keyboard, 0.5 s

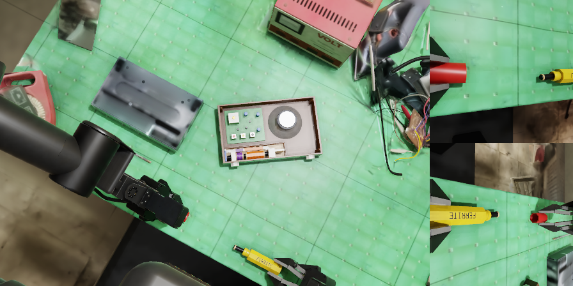R 141 1038 -116, -70 61 37, 47 0 88, 25. L -96 1039 17, 44 87 -23, -48 1 -88, 25. Camera 1059, 0 99 16, 100 0 0

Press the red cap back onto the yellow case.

R> r4 x25 L> d21 r10 s14 x25
